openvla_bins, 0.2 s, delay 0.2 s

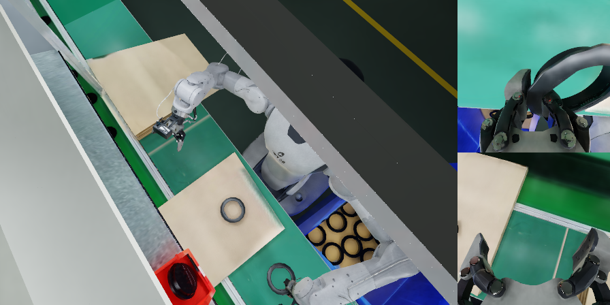R -268 -37 1012, -47 81 35, -82 -55 17, 126. L 258 582 1020, -10 39 91, -71 -67 21, 5. Camera 1239, 0 -30 -95

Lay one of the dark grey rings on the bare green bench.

128 128 128 128 128 128 255 139 140 124 128 126 120 0
